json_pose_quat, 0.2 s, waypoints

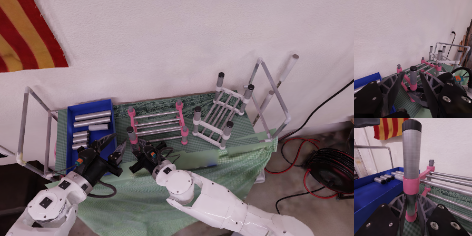R 619 224 42, 81 54 -24, 55 -83 -4, 16. L 581 253 163, 75 -62 -22, -63 -78 4, 41. Camera 264 126 813, 49 -8 -87, -16 -99 0
{"right": {"position": [0.619, 0.224, 0.042], "rotation": [0.190, -0.757, -0.216, -0.586], "gripper": 0.016}, "left": {"position": [0.581, 0.253, 0.163], "rotation": [0.221, 0.740, -0.249, 0.585], "gripper": 0.041}}

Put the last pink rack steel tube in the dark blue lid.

{"right": {"rotation": [0.191, -0.758, -0.215, -0.586], "gripper": 0.000}, "left": {"position": [0.597, 0.240, 0.144], "rotation": [0.220, 0.739, -0.248, 0.586]}}
